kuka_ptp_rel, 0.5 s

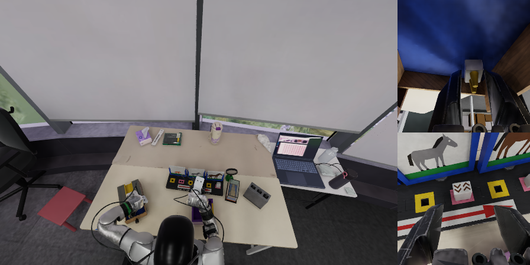R joints -42 -5 14 -10 75 58 -90, 354 -60 81, 72 -15 -68, -22 -97 -2, 54. L joints -50 80 -64 -18 -10 85 -66, 169 313 30, -26 22 -94, -69 -73 2, 24. Camera -56 -62 1019, 67 3 -74, 8 -100 3

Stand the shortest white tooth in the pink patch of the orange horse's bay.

R: PTP_REL {A1 4.17, A2 -16.58, A3 16.55, A4 -16.48, A5 -13.62, A6 2.00, A7 21.78}
R: GRIP(55.2)
L: PTP_REL {A1 1.06, A2 -0.29, A3 0.68, A4 0.33, A5 0.03, A6 -0.51, A7 0.74}
L: GRIP(0.0)
